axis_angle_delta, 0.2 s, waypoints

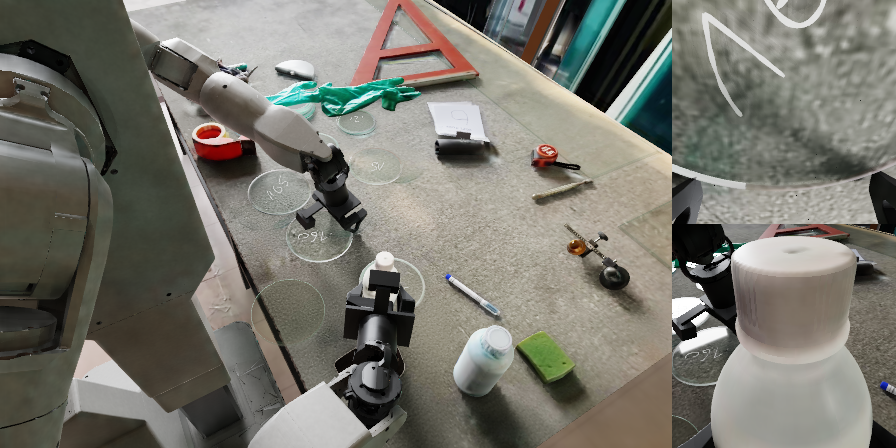R 367 -224 191, 56 78 -28, 81 -59 -1, 58. L 466 82 14, 23 4 -97, -13 99 1, 89. Camera 118 -528 804, 31 57 -76, 88 -47 0

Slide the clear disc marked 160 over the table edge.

right position: 0.8 -3.1 0.5; rotation: 0.09 -0.37 -0.92 3.6; gripper: 2.7
left position: -1.5 -0.3 0.1; rotation: 0.06 0.12 -0.99 3.3; gripper: 8.9
